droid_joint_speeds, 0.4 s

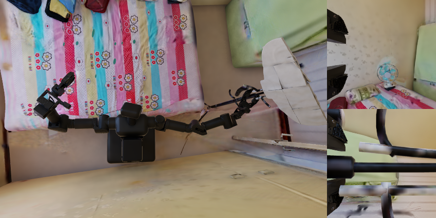R joints 110 -75 -140 -34 -76 10 31, 231 -995 683, 77 -61 19, -62 -78 4, 50. L joints -162 90 -88 -94 35 -13 -81, 316 384 810, 78 -60 -16, -8 15 -98, 39. Camera -25 8 2223, 8 -15 -98, -2 -99 15

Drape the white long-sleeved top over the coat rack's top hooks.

[-0.65, 0.51, 0.79, -0.81, -0.28, -0.01, -0.27, 0.40, 0.00, 0.00, 0.00, 0.00, 0.00, 0.00, 0.00, 0.52]
